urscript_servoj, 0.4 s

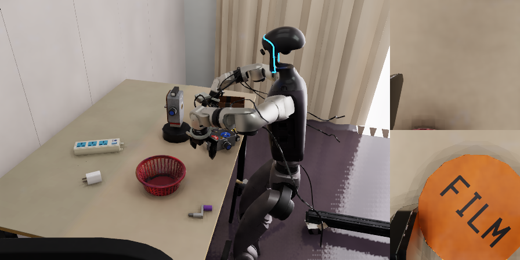R joints -72 -52 78 36 51 27 45, 368 -159 17, 26 39 -88, 82 -57 -1, 54. L joints -82 89 -83 -9 -19 -3 -69, 238 210 89, -1 -21 -98, -92 38 -7, 81. Camera -97 1120 756, 32 -80 -51, -93 -37 0
servoj([-1.2609, -0.9096, 1.3685, 0.6301, 0.8970, 0.4729, 0.7868]) # right
rq_move(87) # right
servoj([-1.4310, 1.5536, -1.4455, -0.1605, -0.3376, -0.0548, -1.2005]) # left
rq_move(1) # left

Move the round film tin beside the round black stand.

servoj([-1.3297, -0.9778, 1.3518, 0.5124, 0.9264, 0.5801, 0.7831]) # right
rq_move(213) # right
servoj([-1.4479, 1.6041, -1.4349, -0.2506, -0.3599, -0.0271, -1.2180]) # left
rq_move(0) # left
